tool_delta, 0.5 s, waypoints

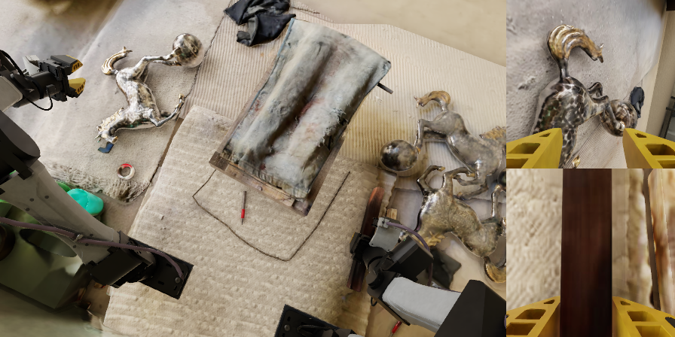R 309 762 0, 15 88 45, 94 1 -34, 30. L -487 656 453, 32 60 73, 25 -80 55, 40. Camera 782, 0 97 26, 100 0 0

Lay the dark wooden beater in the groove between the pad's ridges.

R596469382495498504470 L500500500500500500501
